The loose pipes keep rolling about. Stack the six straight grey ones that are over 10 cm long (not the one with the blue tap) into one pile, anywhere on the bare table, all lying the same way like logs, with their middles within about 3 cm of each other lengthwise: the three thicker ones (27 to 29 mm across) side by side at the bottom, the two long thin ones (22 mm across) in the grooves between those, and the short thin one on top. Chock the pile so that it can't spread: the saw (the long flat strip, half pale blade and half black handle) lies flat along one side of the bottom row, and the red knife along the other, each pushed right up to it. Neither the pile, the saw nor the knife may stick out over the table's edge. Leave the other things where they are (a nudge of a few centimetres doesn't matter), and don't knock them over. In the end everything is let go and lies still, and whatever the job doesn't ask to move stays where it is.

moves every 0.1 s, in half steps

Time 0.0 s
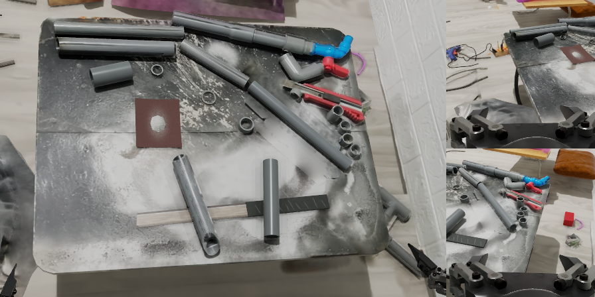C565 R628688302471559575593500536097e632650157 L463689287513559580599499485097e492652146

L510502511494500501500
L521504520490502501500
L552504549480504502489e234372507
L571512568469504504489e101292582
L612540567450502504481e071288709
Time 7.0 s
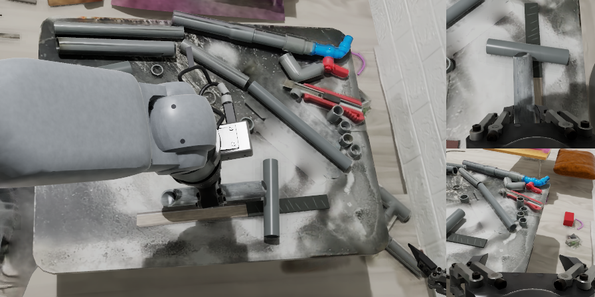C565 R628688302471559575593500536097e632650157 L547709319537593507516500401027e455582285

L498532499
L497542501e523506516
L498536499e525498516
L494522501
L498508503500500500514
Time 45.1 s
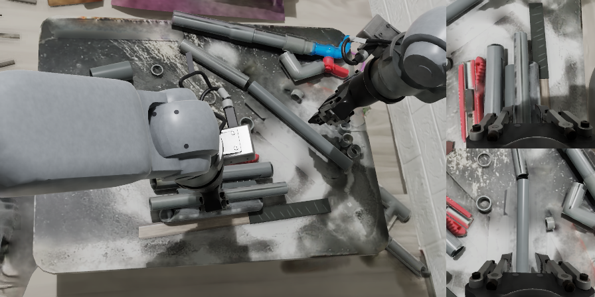C565 R588701354484598513563500578031e649568295 L548710318537593507519500402029e452587284

L495502504
L496502502
hold
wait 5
R497510501 L500484500
R496518502 L500470500
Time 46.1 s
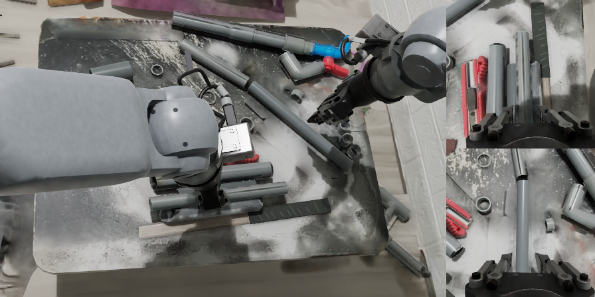C565 R588702354484598513563500578031e648569295 L547708319536593507519500402029e453585284

R494542501e461502521 L496458533504510500500e520446503
R491556506e447508528 L496452563508520503500e537434509
R499562502 L484472613516530505500
R499554502 L482496632518534504500
R500536504e461504518 L475506642518534504500
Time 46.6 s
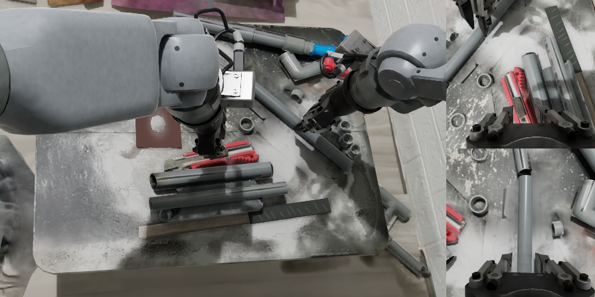C565 R585714356483598513563500578031e640572301 L546701340537593507494510401029e462577288

R501522503e457492513 L478504642518534502500
R506512501500498496494 L477504643519534500500e534558528
R506506499499500497494 L476506645519534500500e534576528
R503502499500500500488 L484502636517530496500
R504504498500500500488e470484503 L485498630515528495500
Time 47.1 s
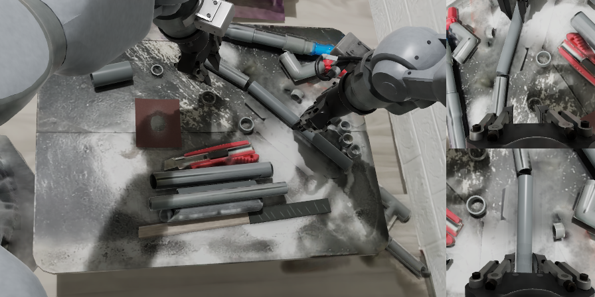C565 R585716356483598514563500578022e634571302 L543702372541591507461525411029e473589295

R504504498500500500488e465480504 L484500594511518497500
R507504497499500497488 L485500566508508498500e529552511
R505504496498502499494 L494500529e508532503
R502502497498502499494 L503500511
R502502497500500500494
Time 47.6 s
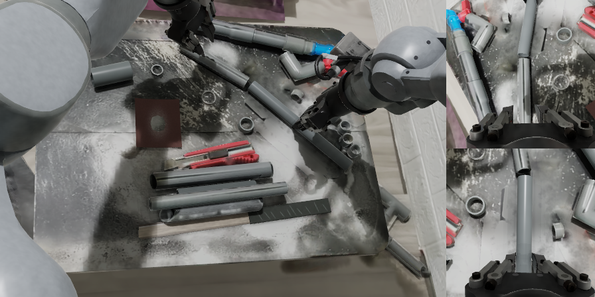C565 R585716356484598514563499578021e631569303 L541702383543590509456529415029e479598298

R502502497500500500504 L504502498
R502502497 L502502497
R502502497 L502502497
L502502497
hold
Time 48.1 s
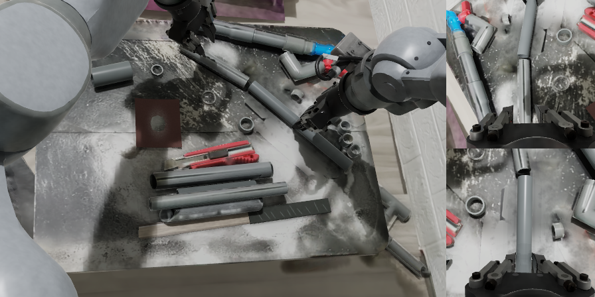C565 R585716356484598514563499578021e630568302 L541702383543590509456529415029e480598298

hold
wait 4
R501488498
R501474498
R489438495500494500500
R475410494501490503500
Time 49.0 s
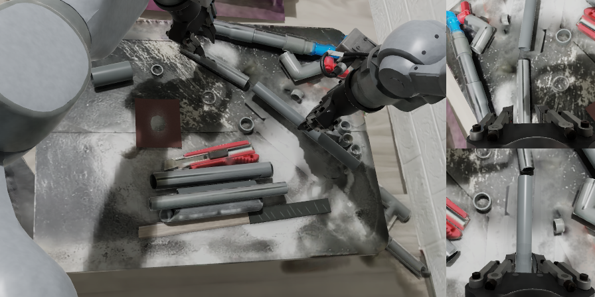C565 R585709354485598512561500579021e630564301 L541702383543590509456529415029e479598298

R441434473502470504500
R413470446502452504500e458464493
R397490427499444502500e447478502
R401492432502444501500
R398492432501446503500
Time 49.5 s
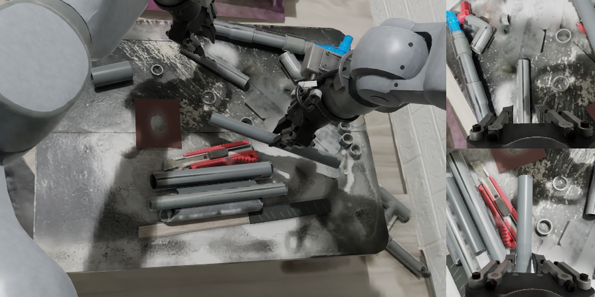C565 R566703339481598505523500597021e622557299 L541702383543590509456529415029e479598298

R398492430501446503500
R400492438502448501500e475512510
R407494438502450501500e486524515
R422490454499466506500
R447490472500478504500
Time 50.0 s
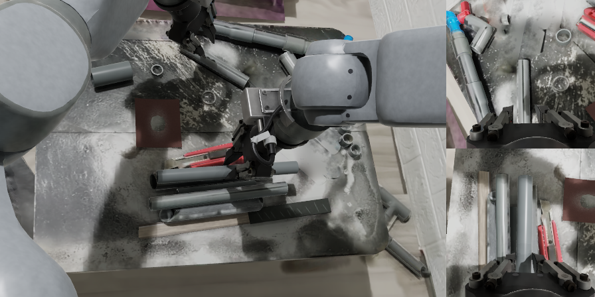C565 R548703325480598497484500599021e615559301 L541702383543590509456529415029e479598298

R472494492501488503500
R482494498e510510504
R490492505e514510504
R489490507
R491492506
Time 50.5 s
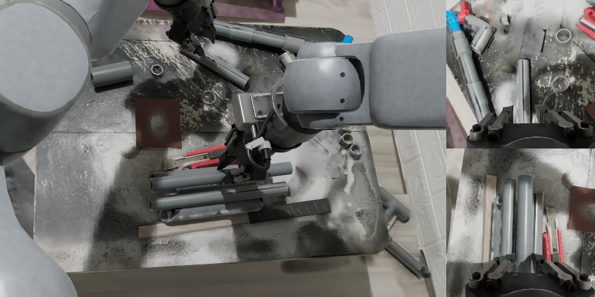C565 R546703323480598496480500598021e615560302 L541702383543590509456529415029e479598298

R491492506
R492494505
R495496504
R498498503
hold
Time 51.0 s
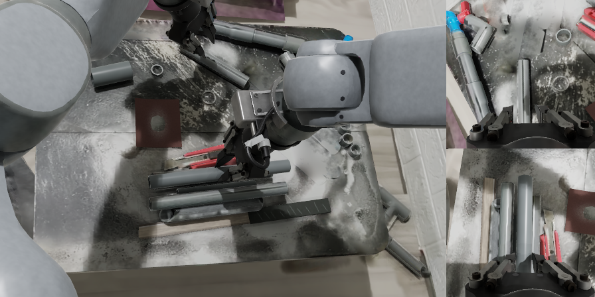C565 R545703324479598496480500598021e615560302 L541702383543590509456529415029e479598298

hold
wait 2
R500514500
R500530500
R501536498
R501532498e514538516
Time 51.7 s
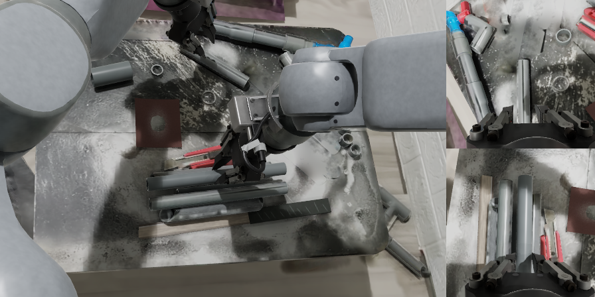C565 R545707324479598496480500598021e614564303 L541702383543590509456529415029e479598298

R500518500501500498514e519532512
R497508498500502500505
hold
hold
hold
